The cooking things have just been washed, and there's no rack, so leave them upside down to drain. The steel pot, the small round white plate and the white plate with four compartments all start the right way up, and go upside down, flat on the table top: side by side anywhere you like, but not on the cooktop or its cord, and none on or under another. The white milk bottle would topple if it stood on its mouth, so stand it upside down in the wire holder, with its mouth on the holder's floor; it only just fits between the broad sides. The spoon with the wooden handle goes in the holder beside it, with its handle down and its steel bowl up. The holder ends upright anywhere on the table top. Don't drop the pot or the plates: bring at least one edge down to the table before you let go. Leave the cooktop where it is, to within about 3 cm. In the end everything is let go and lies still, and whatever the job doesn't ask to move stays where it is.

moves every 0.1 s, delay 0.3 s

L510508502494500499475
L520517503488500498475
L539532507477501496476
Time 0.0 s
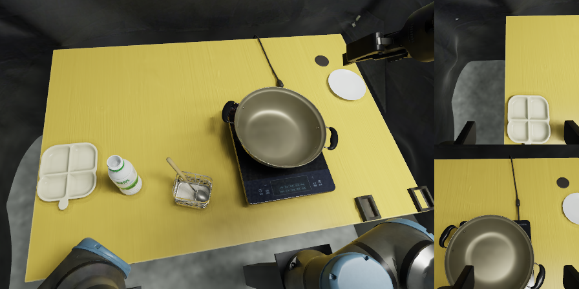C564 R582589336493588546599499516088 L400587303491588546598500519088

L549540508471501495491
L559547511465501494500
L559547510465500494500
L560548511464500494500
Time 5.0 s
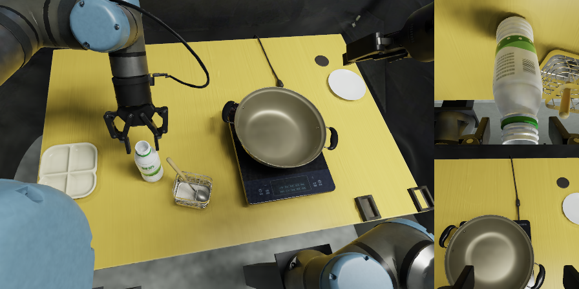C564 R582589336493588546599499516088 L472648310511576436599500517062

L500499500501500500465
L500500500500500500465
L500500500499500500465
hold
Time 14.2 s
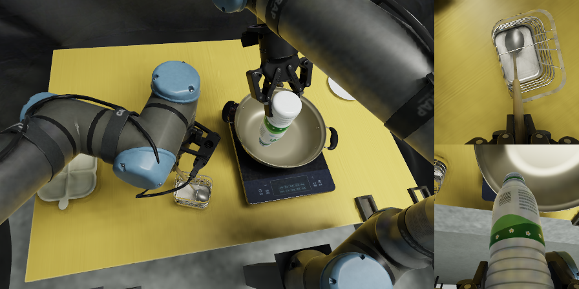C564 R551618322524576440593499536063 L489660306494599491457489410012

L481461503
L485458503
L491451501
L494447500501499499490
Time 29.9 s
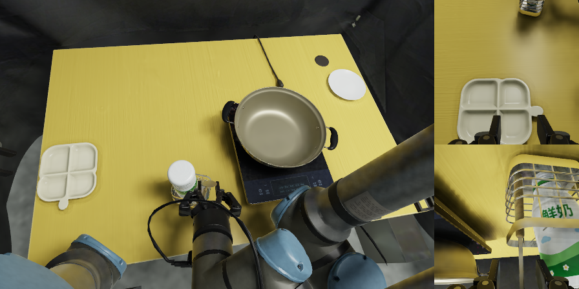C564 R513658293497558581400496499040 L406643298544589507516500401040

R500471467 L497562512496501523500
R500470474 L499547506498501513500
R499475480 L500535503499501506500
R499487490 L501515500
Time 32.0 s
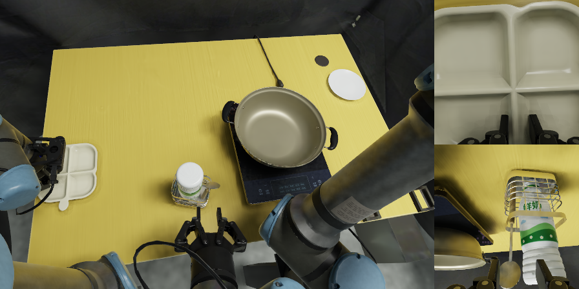C564 R512646275496559581400495499040 L404688305500600500514500401020

L501496499500498500485
L502491498500496500490
L506491492500483500490
L509494487501473500490
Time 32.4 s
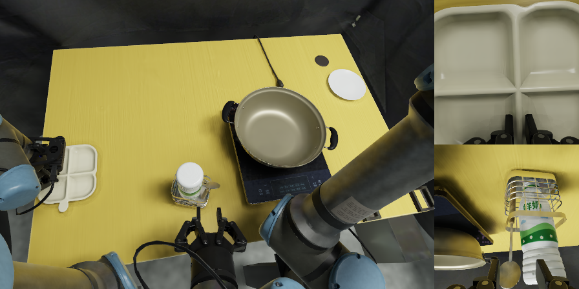C564 R512646275496559581400495499040 L404688305500600500514500401015

L514499482500464500490
L515499482500464500490
L517500484500463500490
L518499484500464500490
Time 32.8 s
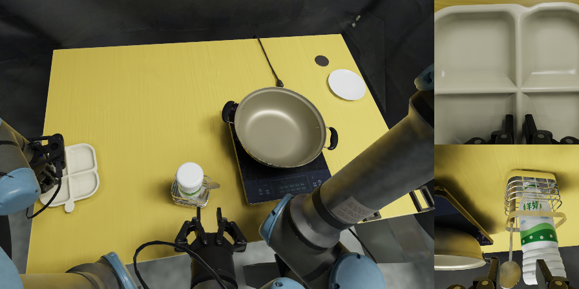C564 R512646275496559581400495499040 L406686301500600500536500407015

L519500485500463500490
L519499486500463500490
L518501489500467501490
L517501491500471501490
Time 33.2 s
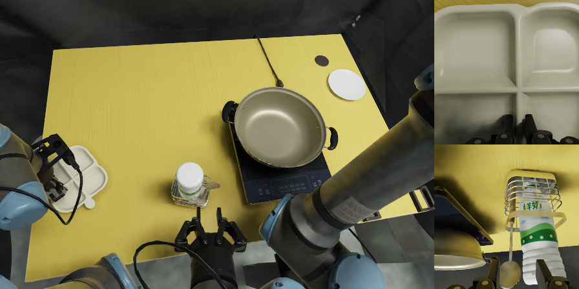C564 R512646275496559581400495499040 L412686295501600500574499433015

L510505495500483500490
L504507498500492500490
L500506500
L500503500
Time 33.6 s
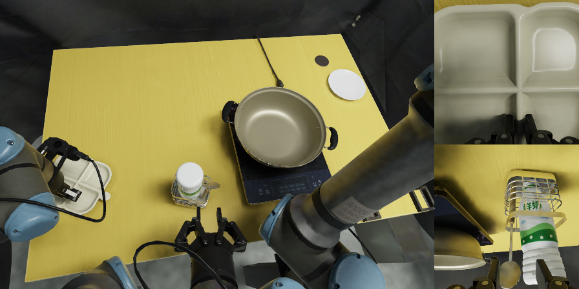C564 R512646275496559581400495499040 L419686291500600500594500467015

hold
hold
R509494508499499498477 L500500500501500500526
R517489517497499496477 L500499500501500500526
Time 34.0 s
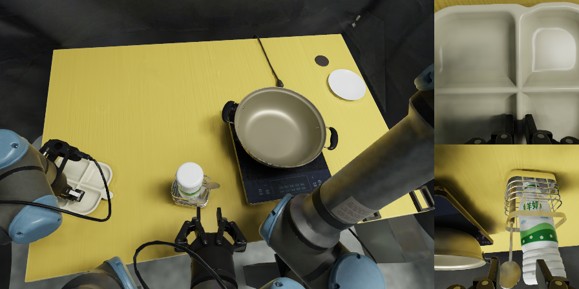C564 R512646275496559581400495499040 L419688291500600500596500471015

R532482532495498492478 L500498500500500500526
R541480541493498490494 L500497501500500500516
R551483550492497488500 L500486501
R555488554491496487500 L500475500
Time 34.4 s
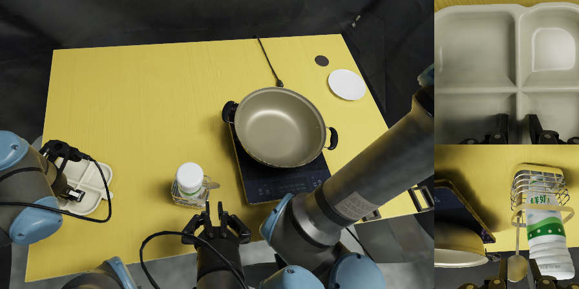C564 R516643279497560580400499498020 L420688291500600500596500471030

R557495556491495487500 L499467500
R557499557491495487500 L499468500
R556504556491496488500 L499480501
R555505555491496488500 L499491501
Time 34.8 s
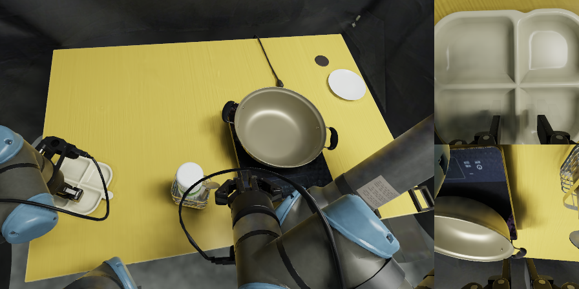C564 R534637297504568573401513493017 L420682291501600500596499471040

R536503536494497492500
R535503534494497492500
R521502522496498495500
R537504535494497492500
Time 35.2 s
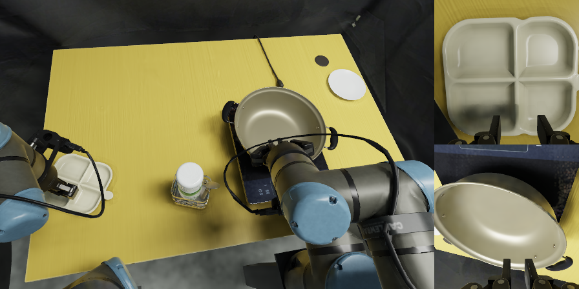C564 R554638317511575565405526486017 L420676291500600500596500471040

R521502522496497495500
R539504536493497492500
R541505541492496491500
R558506556490495488500
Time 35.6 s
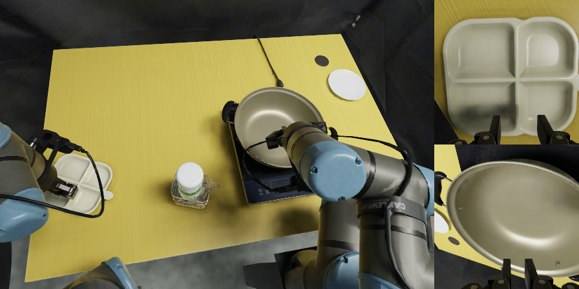C564 R564639328514578561408533480017 L419676291500600500596500471040

R556506556489494488500
R556505557489494489500
R556506557488494489500
R555510556489494490500
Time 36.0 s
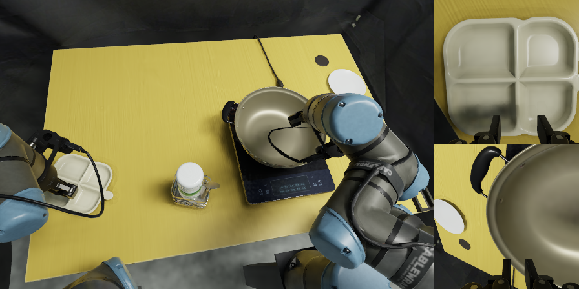C564 R580641344521581554413541472017 L419676291500600500596500471040

R555514555489494490500
R552526553489495491500
R549535550489495491500
R542551543491496493500
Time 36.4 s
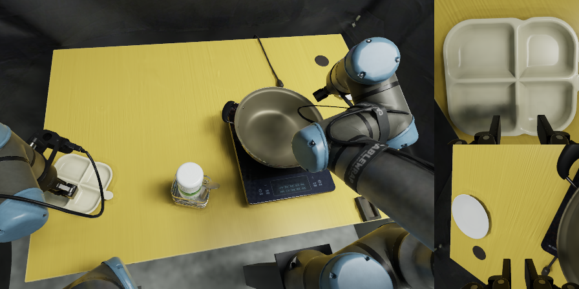C564 R601644364529585544422548459017 L419676291500600500596500471040

R537558538492496494500
R530563531494497496500
R526561527495497497500
R518548517
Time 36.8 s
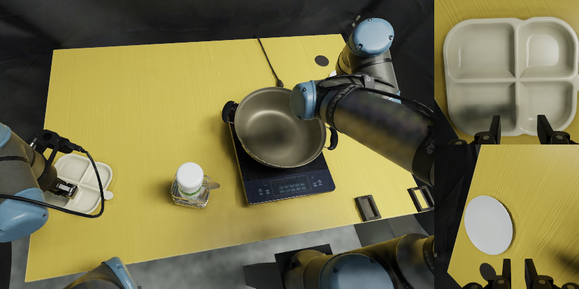C564 R618657381536587535430550449017 L419676291500600500596500471040

R513536512
R505517506
R502508503
hold
